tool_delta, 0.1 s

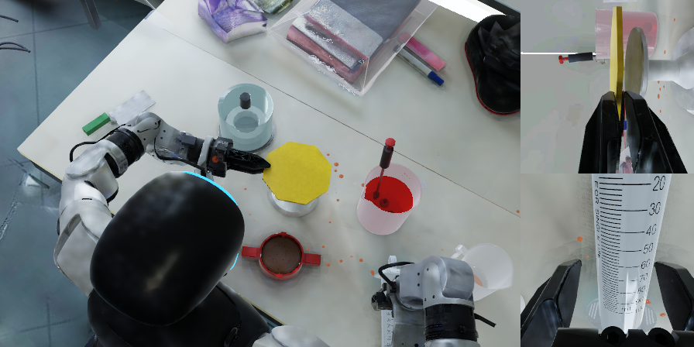R 225 905 209, 1 100 7, -100 1 10, 53. L 6 838 437, 97 3 -23, -3 100 0, 4. Camera 927, 0 89 45, 100 0 0

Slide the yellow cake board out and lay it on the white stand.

R500503498497500500502 L502510499498499500496
